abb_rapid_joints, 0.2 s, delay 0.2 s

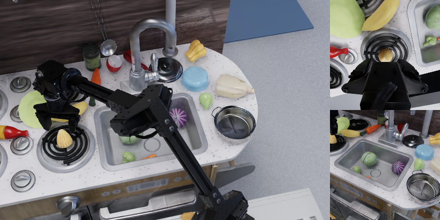R joints 39 40 -24 7 77 57, 325 287 76, -12 4 -99, -34 -94 0, 49. Camera -253 166 862, 58 -12 -80, -21 -98 0
MoveAbsJ [38.6,39.9,-23.8,7.0,76.6,56.9], vmax, fine, tool0;
g_MoveTo 49.0;

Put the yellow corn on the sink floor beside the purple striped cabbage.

MoveAbsJ [38.9,41.3,-21.9,7.1,73.7,56.4], vmax, fine, tool0;
g_MoveTo 49.5;
